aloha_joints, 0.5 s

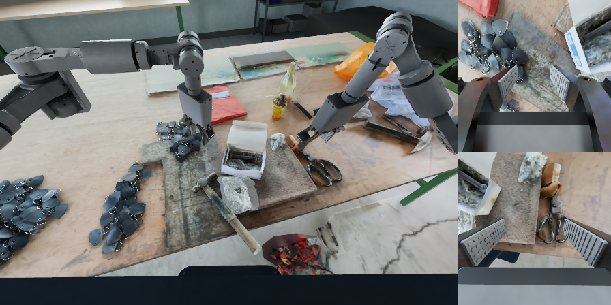R joints -45 64 78 -114 61 122 37, 482 -266 154, 16 7 -98, 38 -93 0, 81. L joints -4 84 -16 -72 -85 90 -39, 547 102 125, 12 6 -99, -65 -75 -12, 53. Torso joints 51. Base. Head 0 50. Camera 61 0 621, 64 0 -77, -1 -100 0
[-0.070, 1.463, -0.271, -1.250, -1.480, 1.569, -0.683, 0.66, -0.786, 1.113, 1.365, -1.991, 1.073, 2.130, 0.648, 1.00, 0.051, 0.000, 0.000, 0.000, 0.000, 0.873]

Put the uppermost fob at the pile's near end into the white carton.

[-0.038, 1.448, -0.266, -1.228, -1.481, 1.570, -0.816, 0.72, -0.786, 1.113, 1.365, -1.991, 1.073, 2.130, 0.648, 1.00, 0.051, 0.000, 0.000, 0.000, 0.000, 0.872]
